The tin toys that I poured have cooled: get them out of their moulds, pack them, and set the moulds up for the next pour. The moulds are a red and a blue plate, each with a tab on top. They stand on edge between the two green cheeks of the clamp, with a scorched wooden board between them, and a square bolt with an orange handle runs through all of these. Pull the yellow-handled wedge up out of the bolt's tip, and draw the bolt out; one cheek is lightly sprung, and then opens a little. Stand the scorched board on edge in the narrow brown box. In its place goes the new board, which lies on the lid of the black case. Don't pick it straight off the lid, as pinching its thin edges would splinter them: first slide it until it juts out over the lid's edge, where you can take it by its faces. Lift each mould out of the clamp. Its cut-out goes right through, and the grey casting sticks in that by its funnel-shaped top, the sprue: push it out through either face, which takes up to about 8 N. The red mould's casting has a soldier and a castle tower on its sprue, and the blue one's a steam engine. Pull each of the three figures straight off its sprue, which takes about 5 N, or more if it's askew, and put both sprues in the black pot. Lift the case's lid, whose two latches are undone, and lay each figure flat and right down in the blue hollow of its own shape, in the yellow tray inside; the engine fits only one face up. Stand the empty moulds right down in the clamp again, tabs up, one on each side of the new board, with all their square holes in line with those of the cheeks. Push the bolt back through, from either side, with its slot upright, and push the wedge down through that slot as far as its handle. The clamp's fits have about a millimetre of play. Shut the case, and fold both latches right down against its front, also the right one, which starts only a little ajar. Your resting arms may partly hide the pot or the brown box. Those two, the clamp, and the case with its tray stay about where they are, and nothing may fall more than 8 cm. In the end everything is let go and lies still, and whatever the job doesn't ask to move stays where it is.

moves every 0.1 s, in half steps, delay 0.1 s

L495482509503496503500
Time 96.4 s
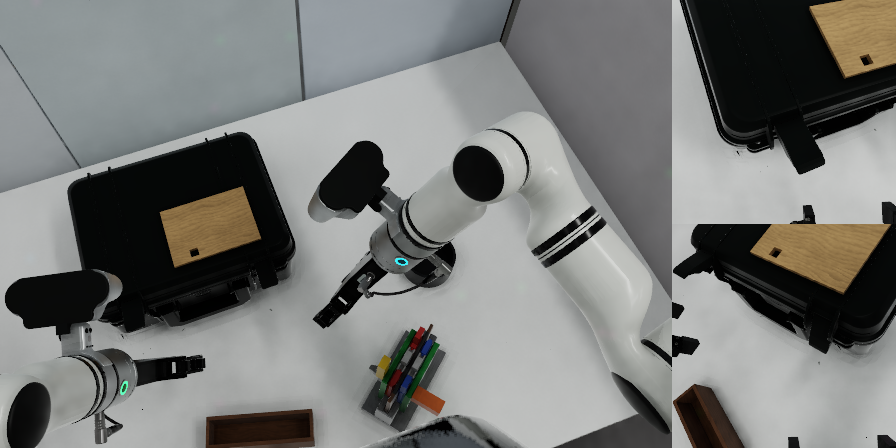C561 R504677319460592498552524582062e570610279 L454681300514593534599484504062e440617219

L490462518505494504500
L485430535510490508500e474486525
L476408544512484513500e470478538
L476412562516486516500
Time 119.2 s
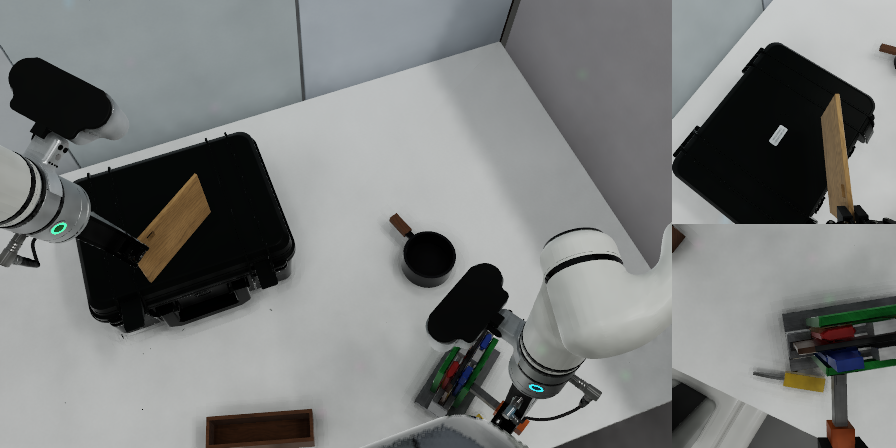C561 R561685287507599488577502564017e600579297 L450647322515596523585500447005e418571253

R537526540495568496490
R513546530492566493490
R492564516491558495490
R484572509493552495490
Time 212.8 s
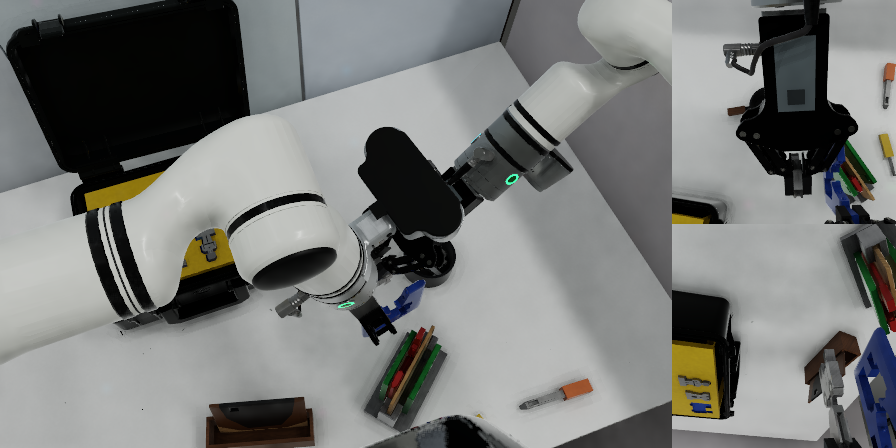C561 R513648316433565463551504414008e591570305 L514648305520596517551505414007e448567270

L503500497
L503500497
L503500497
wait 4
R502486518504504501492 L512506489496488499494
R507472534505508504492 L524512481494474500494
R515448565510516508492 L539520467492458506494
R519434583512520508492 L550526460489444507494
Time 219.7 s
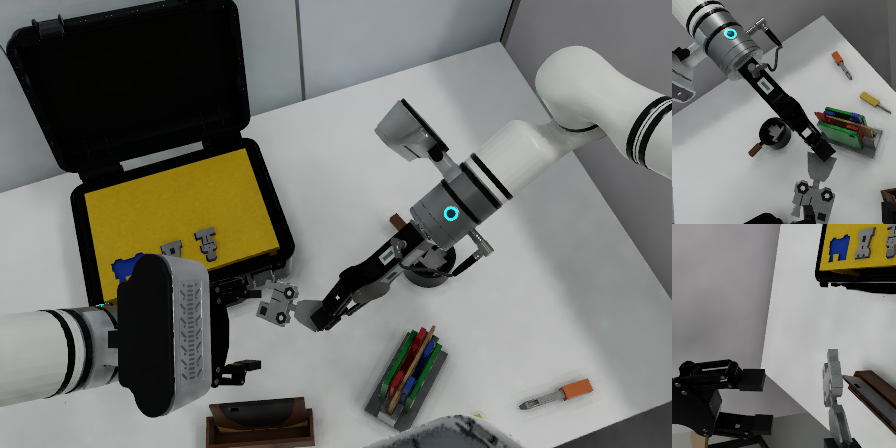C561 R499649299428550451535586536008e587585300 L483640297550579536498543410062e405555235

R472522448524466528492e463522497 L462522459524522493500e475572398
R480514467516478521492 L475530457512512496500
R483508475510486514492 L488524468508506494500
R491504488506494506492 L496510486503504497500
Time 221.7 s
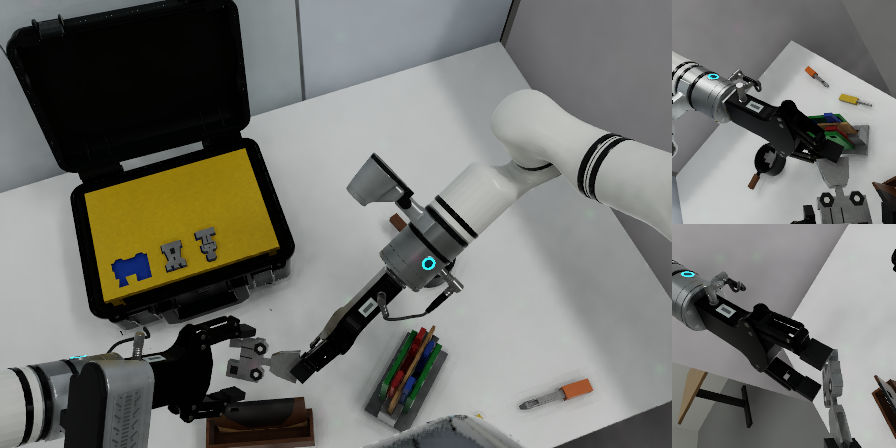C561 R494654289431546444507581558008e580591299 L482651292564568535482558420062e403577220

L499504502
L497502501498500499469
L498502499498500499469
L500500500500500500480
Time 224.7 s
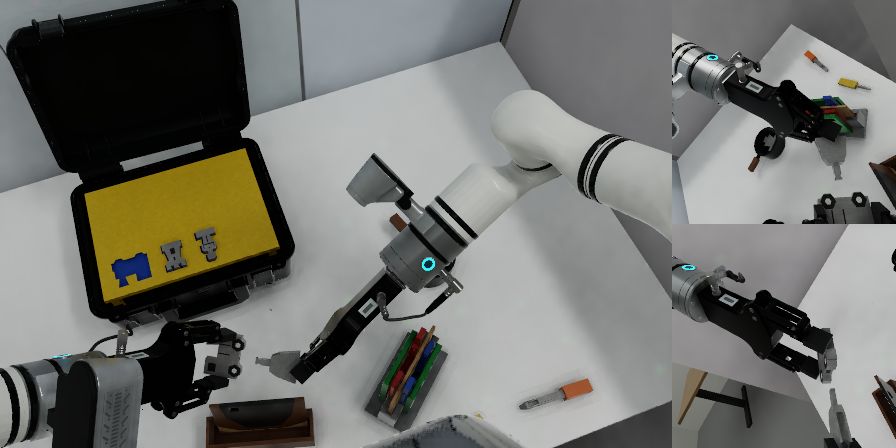C561 R494654290431547444510582556008e582590298 L475652294558571539486556418043e402572221

R533524545493530472492 L470514530479462499490
R545534558490540463492 L461520539473446497490
R558540571491548461492 L457520544475442498490
R560540576491554461492 L456518548475438498490
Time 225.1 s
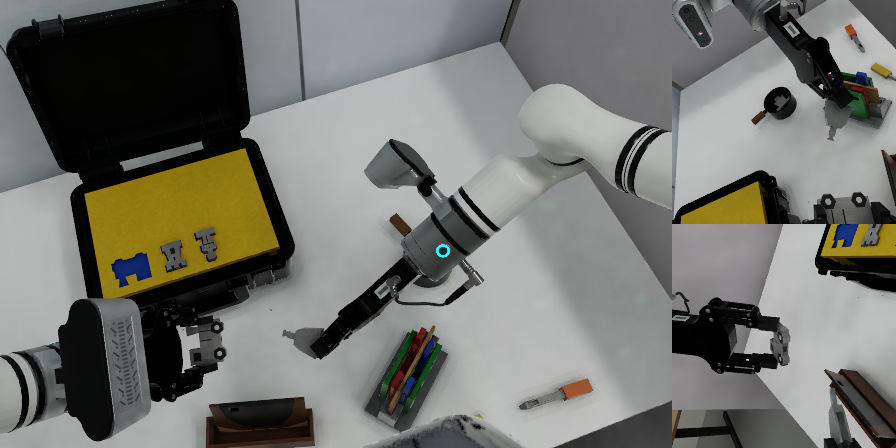C561 R502660301431559459544580541008e590586298 L468656300545578543522537410043e402567227

R561542579489556464492 L453518549478434496490e509524516
R561540579490558467492 L449522554477424494490e508570496
R562542577490562469492 L441528558480416491490e513588494
R562540577492562474492 L441528553486422493490
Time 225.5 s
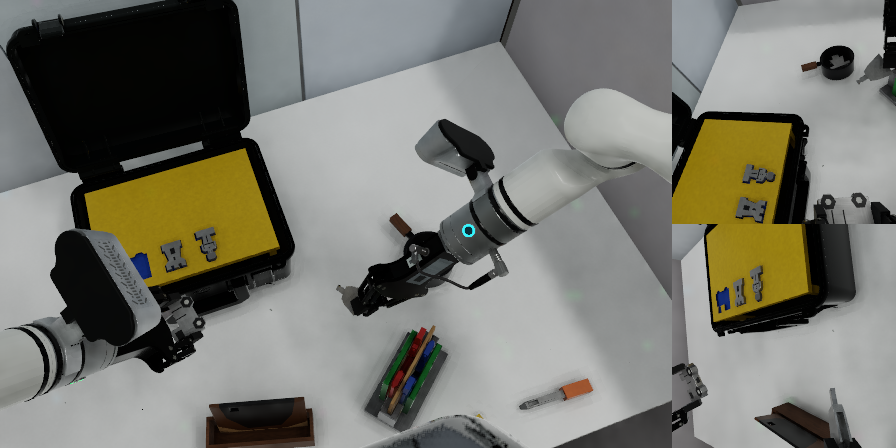C561 R514669316435574482574567506008e599579297 L458660310526583549567521428043e405571233

R559538578493562476492e517458506 L451528544488428492490
R559538578495564479492e505456515 L457526544491428490490
R554532583496564486492 L455526543496428488490
R552532580498564489493 L458524542498428489490
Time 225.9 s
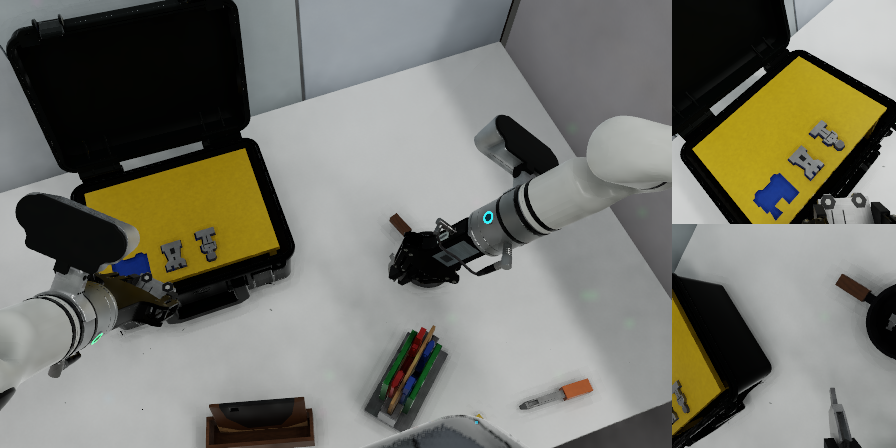C561 R527678332444583507576554464008e601572299 L448665320505586552596510473043e412585236

R545528565499556491493 L456524540501430490490
R533520558504544495492 L460522541504432489490
R520512545504530499492 L468524531505446491490
R511508529502520501493 L476522526506458494490e547540512
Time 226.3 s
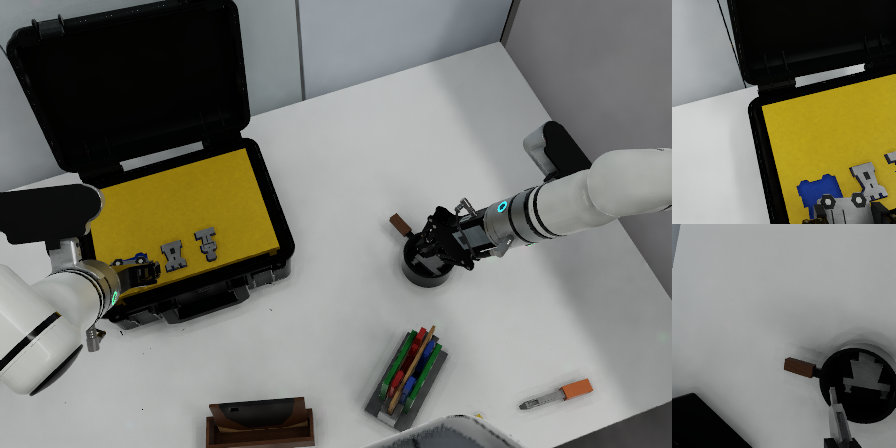C561 R535683343453585525560551439008e598568302 L439670328487585552598502522043e421594240

R504504514500510500493 L489526513503476497490e534532506
R498500506 L497528503501490498490
R495498502 L500518500
L501508498
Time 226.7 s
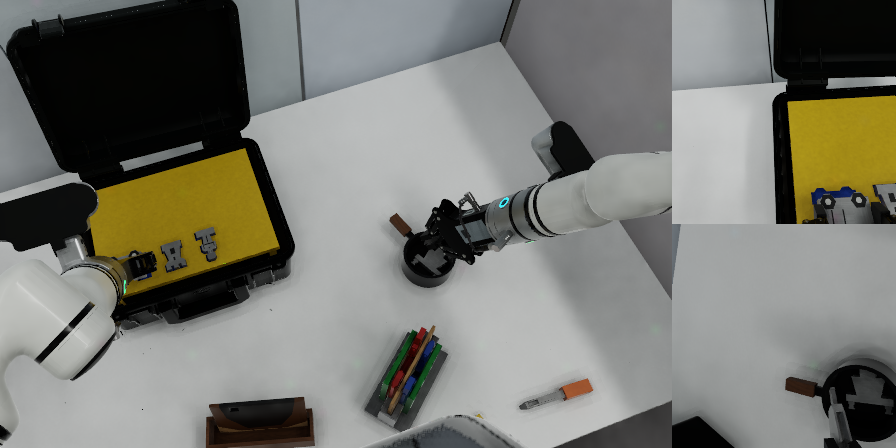C561 R536684345455585527557551436008e597568303 L437674330482584552595500533043e426599241

hold
L503502499
hold
hold
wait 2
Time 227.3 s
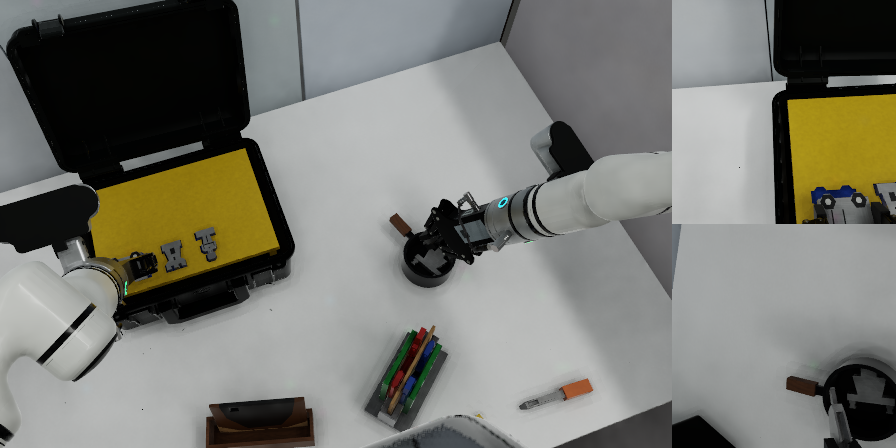C561 R536684345455585527557551436008e597569302 L437674330482584552595500533043e426599241

hold
R500514500 L494508511
R500530500 L490516522
R502544494 L495518520500498500490
R503548492 L502518511
R503544492 L502516505
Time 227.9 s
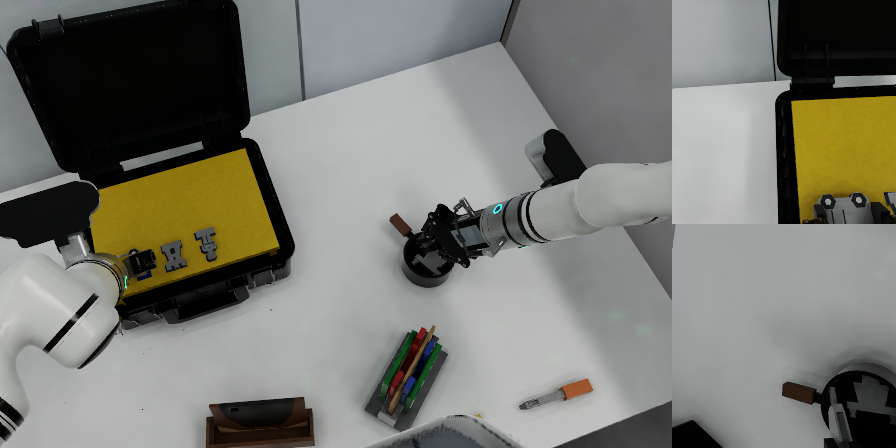C561 R536690346454585528558552437008e596576300 L436678333482584551594500534043e428600243

R503542492 L501514503
R503534492 L502512501
R501526492 L503510499
R502514494 L500506500
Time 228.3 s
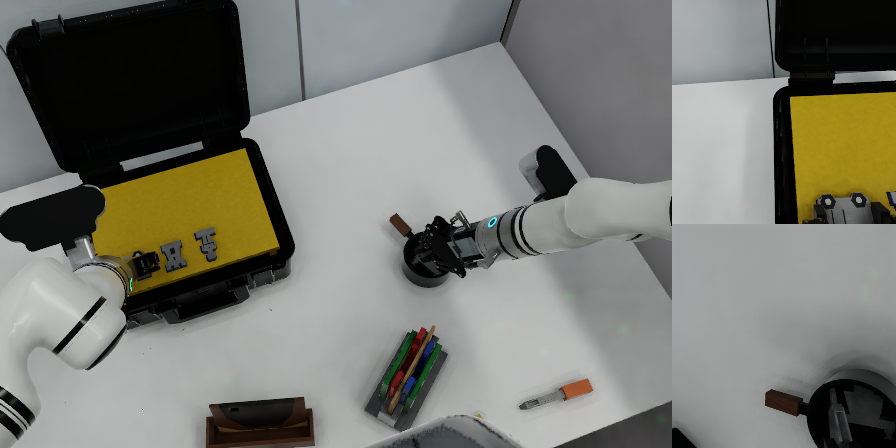C561 R536697345454585527557551436008e596583297 L436681333482584551594500534043e430600243

R501506496
hold
hold
hold
R503500499500500500514 L502500501500500500514
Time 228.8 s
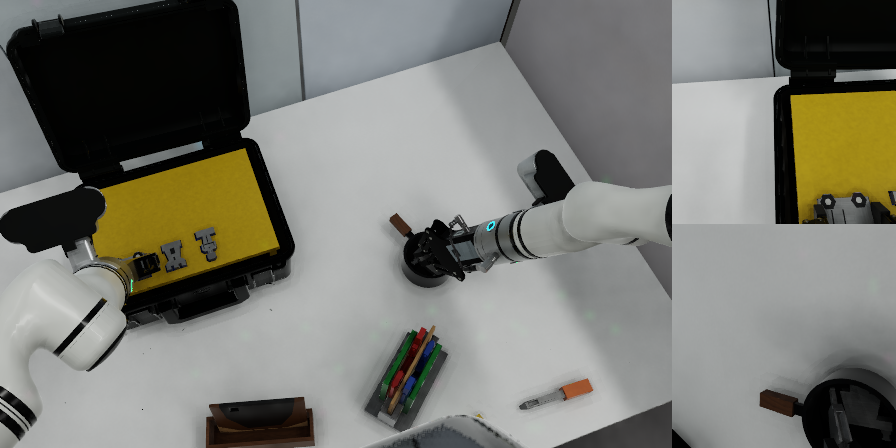C561 R536697345454585527557551436008e595584297 L436681333482584551594500534043e430601243

R502500501500500500512 L500500500500500500513
R500500500500500500510 L500500500500500500510
hold
hold
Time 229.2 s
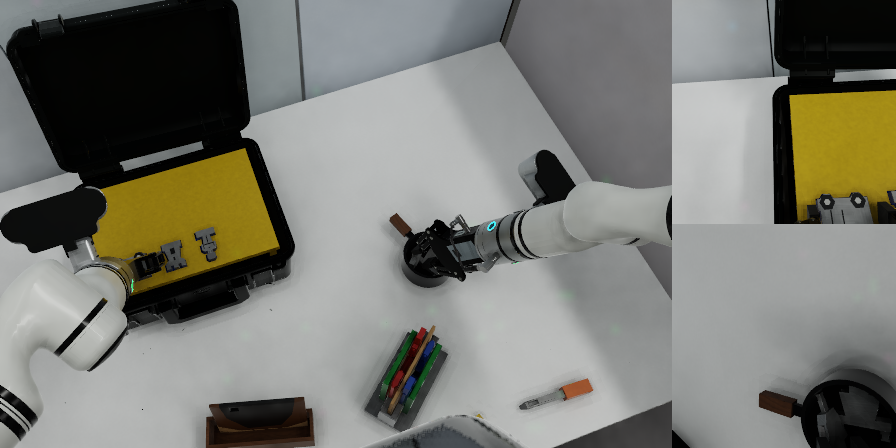C561 R536698345455585527557551436019e596584297 L436681333482584551594500534055e430601243

hold
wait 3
R505480498 L504480489
R510458495 L509460475
R518442498503498497500 L506444477
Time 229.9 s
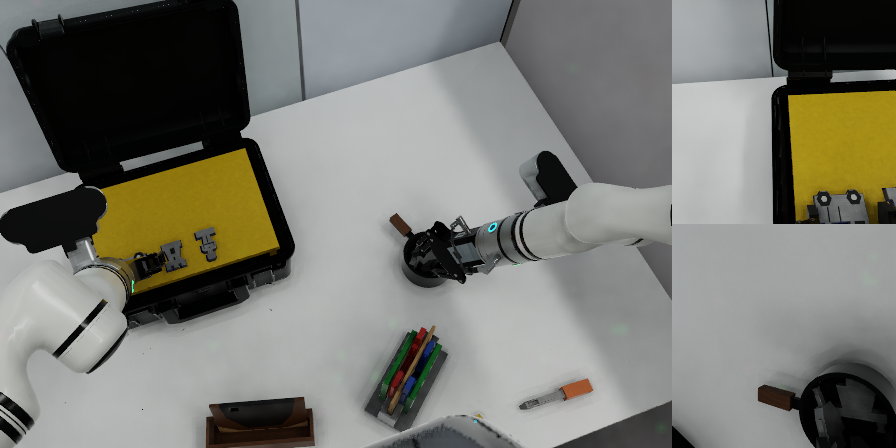C561 R536694343454585526557551435019e597579298 L437677331482584551594500533055e428600242

R522438499506496496500 L503436480502500501500
R526456492510478489500 L495426515507500505500
R533478486515466482500 L487422544510498508500
R543498468520448473500 L483404572516498510500
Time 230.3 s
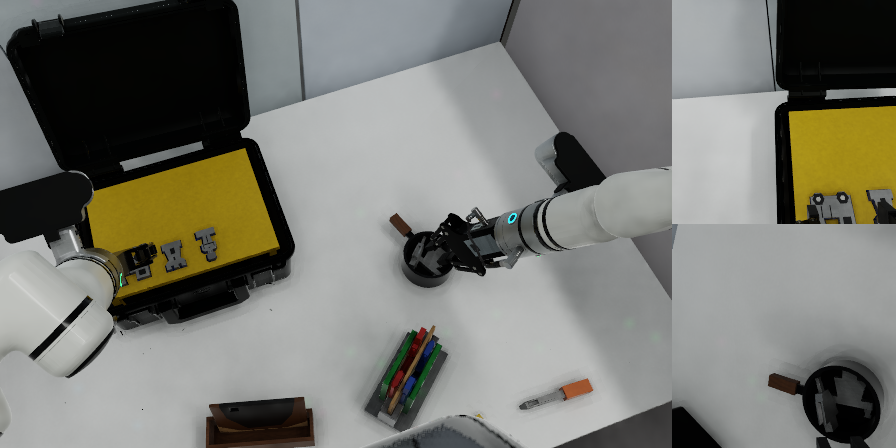C561 R541686340457587525569549447019e599568301 L436663333479581554594502534055e425596244

R550506460522430467500 L481394583517498512500
R535506472517460476500 L486434550512498508500
R536506470517458476506 L488432551512498508500e512482526
R548510455525430466506e551520459 L480412567513498511500
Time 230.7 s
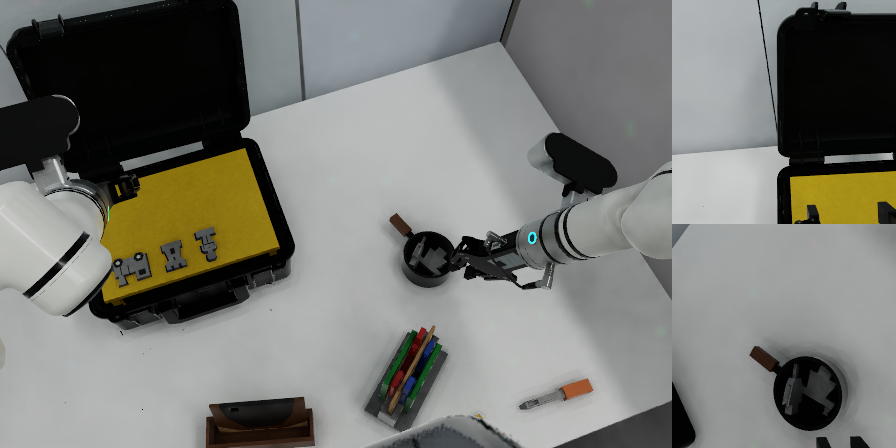C561 R547687334462590521588542477020e601565300 L434648344474575561594505535055e426590250

R567516447525416458506e542510466 L483386590519498511500
R574518446518420460500 L482388587518498510500
R560512451514422467500 L483400577515498512496
R555510454511420468500e512494489 L487412567516498510500
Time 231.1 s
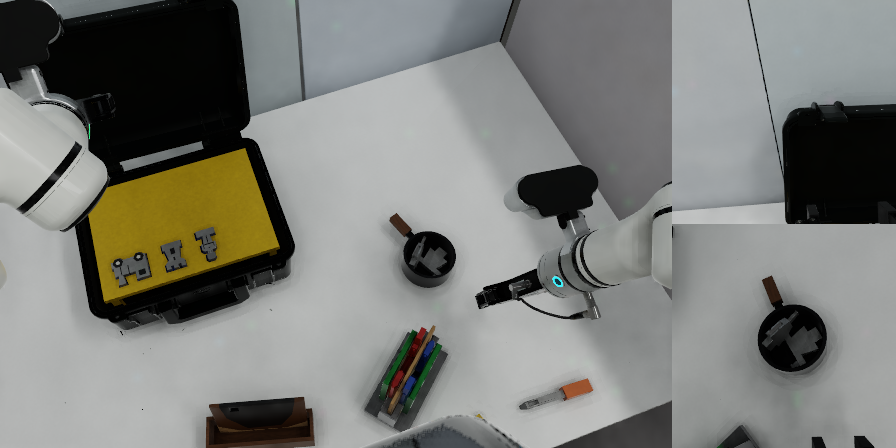C561 R560690322477596516589514544026e608566296 L429625362466564569592509537054e431581259

R554508455508420471500e514498490 L492438548510500508500
R559512447504426472500 L492454533507500505500
R560512449501424473506 L497478516
R552510455500418475506 L501492504
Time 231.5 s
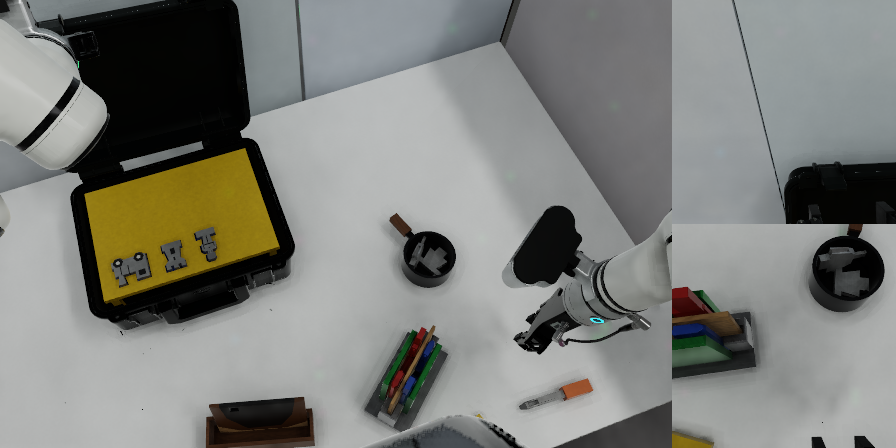C561 R570692312488599510555498583027e609564295 L428617369464559572592510538052e434576263

R550508460500418477506e506502496
R553510453495420477500e513510488
R549510452492434480500
R541510457493442485500
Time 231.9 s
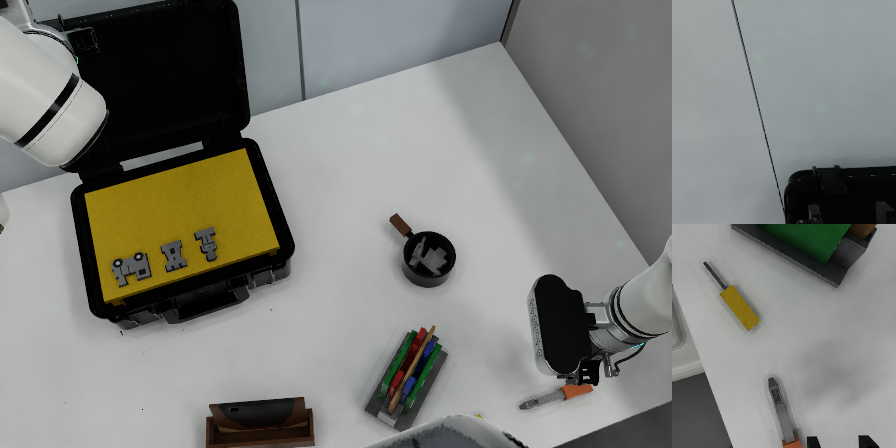C561 R582694302501600505491496599033e608564296 L428616369464559572592510538052e434576263

R529506472493456489500
R521506478494474492500
R510504489497488497500e508510490
R504502495e510506491
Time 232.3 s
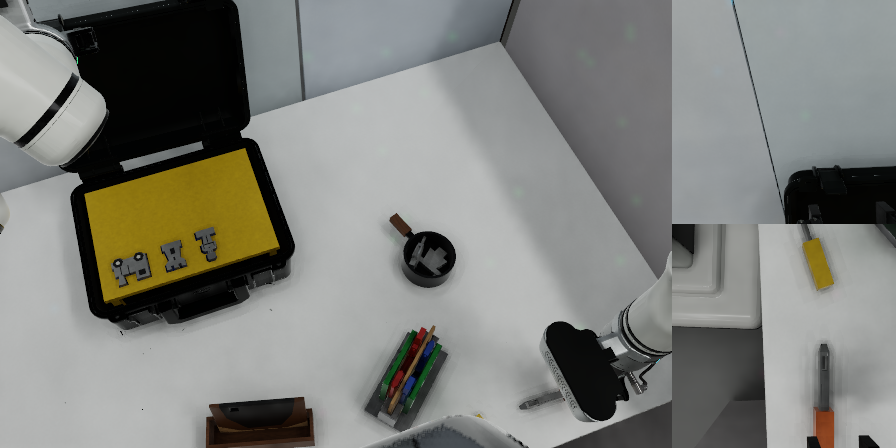C561 R585695298506600502466500594033e609565295 L428616369464559572592510538052e434576263

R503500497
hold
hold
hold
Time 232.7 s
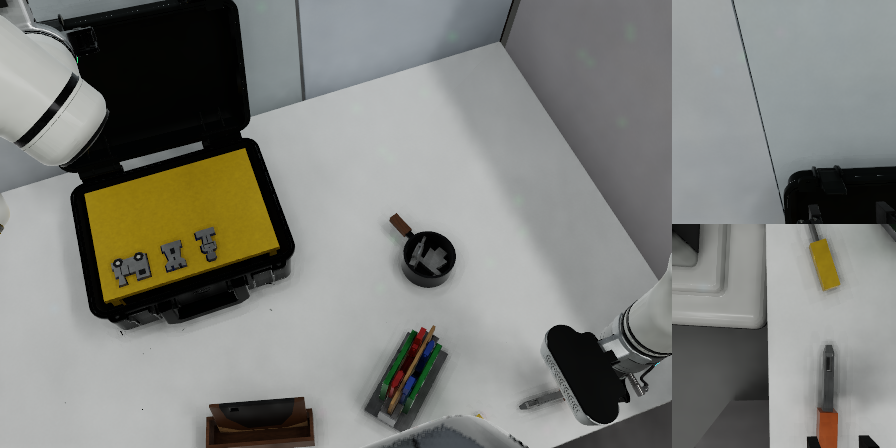C561 R586695298506600502467500594033e610567294 L428616369464559572592510538052e435576263

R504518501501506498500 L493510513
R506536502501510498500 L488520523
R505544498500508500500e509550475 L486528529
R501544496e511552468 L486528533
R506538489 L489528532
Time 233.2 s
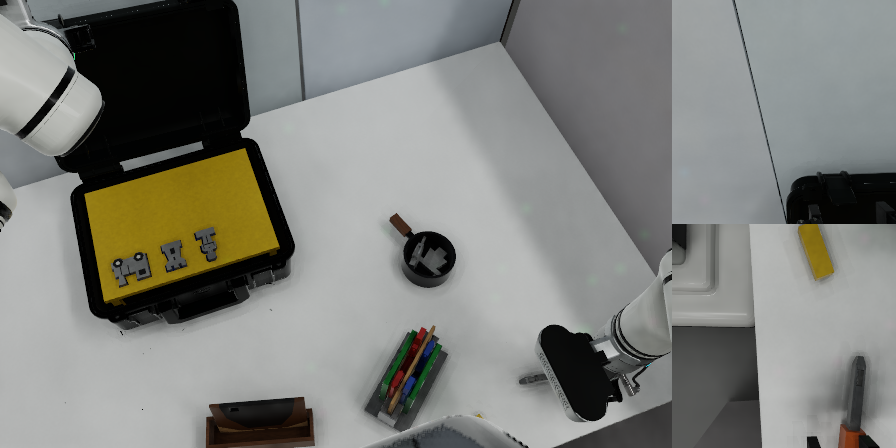C561 R587701299507600503471499596033e610572292 L425620374463559572592510539052e437576265

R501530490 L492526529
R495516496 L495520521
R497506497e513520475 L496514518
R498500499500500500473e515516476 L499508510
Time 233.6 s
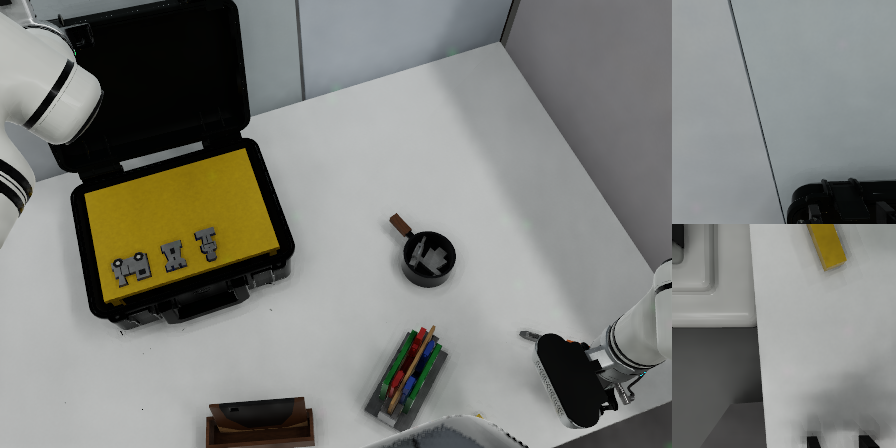C561 R586706299506600503471499596033e610577289 L422624380463559572592510539052e443575267

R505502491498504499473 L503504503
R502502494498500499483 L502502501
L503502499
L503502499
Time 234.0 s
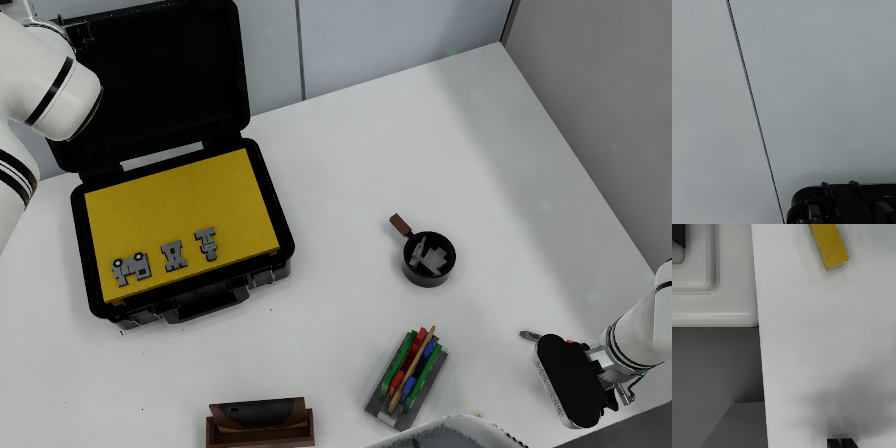C561 R587706298507600502472500596004e612579287 L422624380463559572592510538052e445574268

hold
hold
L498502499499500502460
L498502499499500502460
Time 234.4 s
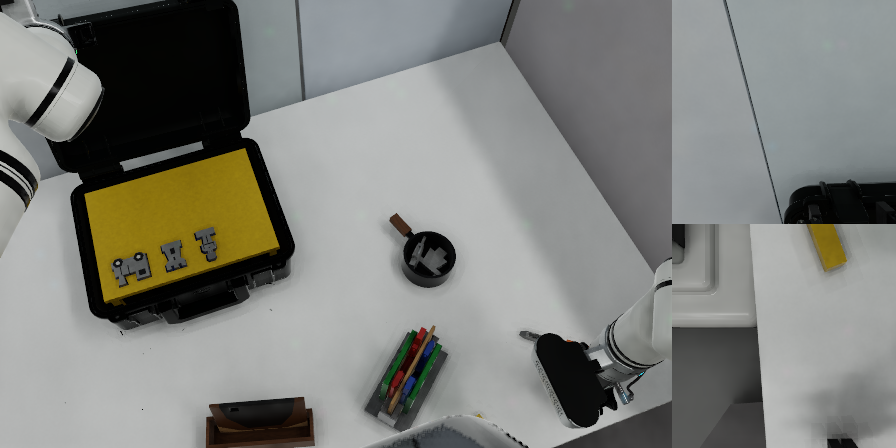C561 R587706298507600502472500596003e612579287 L422625380463559572592510539039e445574268

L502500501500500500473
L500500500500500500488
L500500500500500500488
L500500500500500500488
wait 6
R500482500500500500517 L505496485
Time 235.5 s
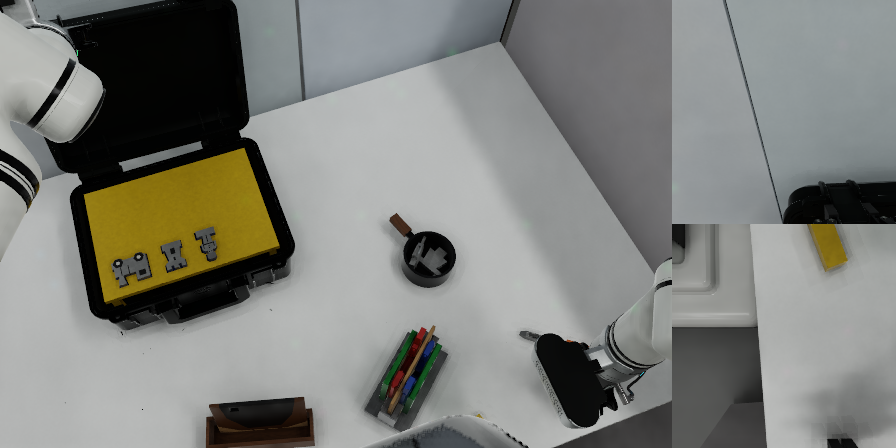C561 R587706298507600502472500596003e612578286 L422625380464559572592510538025e443575267

R500466500500500500517 L511494470
R504462512501512503522e522476486 L516494448503498499490
R509464522501522503513e522478485 L524494432
R517474531501542504510 L527502418503500499490
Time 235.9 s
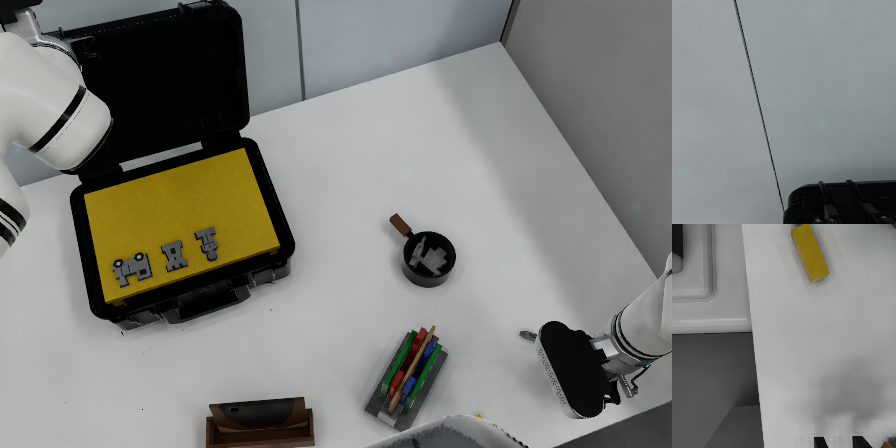C561 R587699300505600501480500598028e614575286 L426623370463558572591509540025e436580262

R518480545500556506505 L529508413503500499490
R516484550502556505505 L529516411503500497490
R513486547501552504500 L529522413
R510490533501538504500 L527532416503500499490
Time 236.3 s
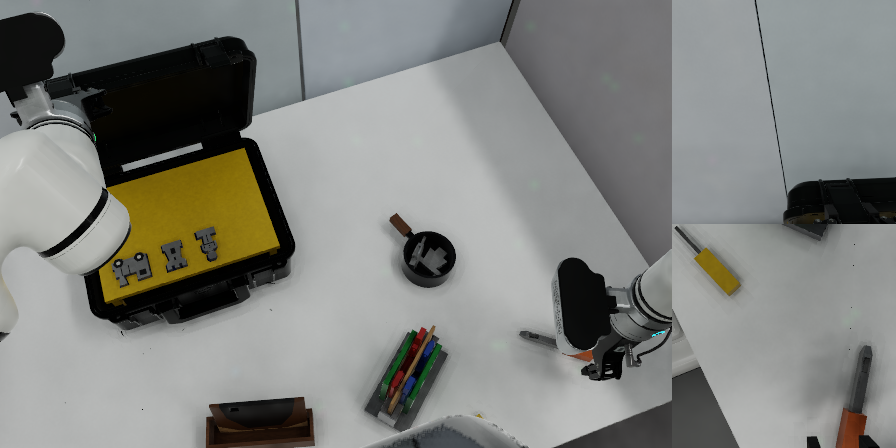C561 R589696308501600500519500598034e616572285 L432626352464557574591507540025e428588253

R508492524501526503500 L527538418504500499490e491556446
R505496510499512502500 L524548419503500497490e497560442
R504498506 L524554421
L522562425501502496490
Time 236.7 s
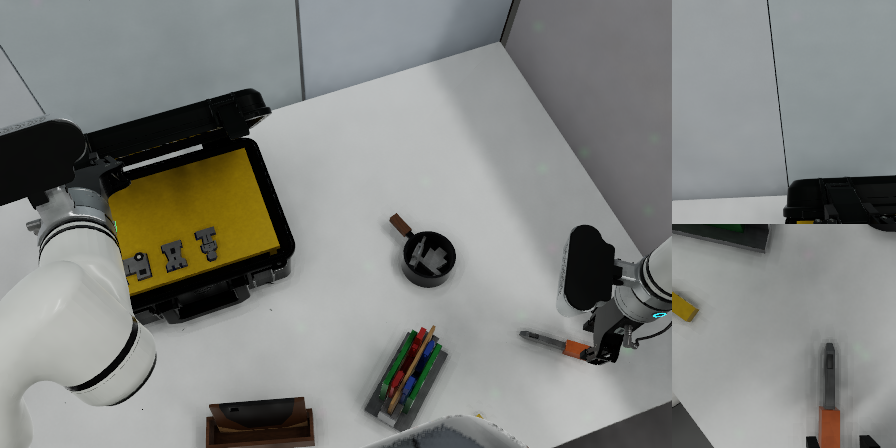C561 R590696311500600500530500595035e616572285 L437634336464555575592505540025e426598242

L521568429
L518574436503502499490
L516580442
L514584450501502498490
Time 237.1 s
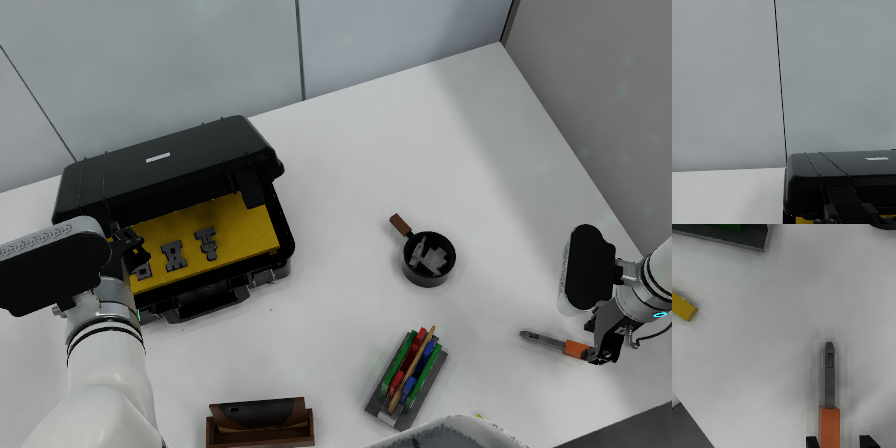C561 R590695311500600500530500595035e616572285 L441648323466554577592502539025e427606230

L510582459503502499490
L506572470503504499490
L504568476
L502560482502502501490e517518464
